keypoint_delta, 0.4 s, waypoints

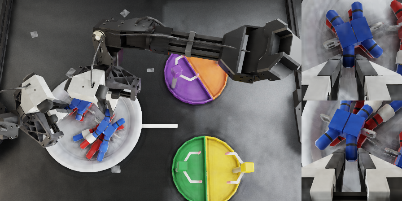R -102 748 191, -4 82 -57, -96 13 25, 14. L -209 765 202, 54 76 36, 55 0 -83, 14. Camera 802, 0 96 28, 100 0 0

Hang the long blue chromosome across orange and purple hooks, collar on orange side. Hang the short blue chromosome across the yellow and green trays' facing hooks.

R539406506493495496528502501 L503442507483510497497513474
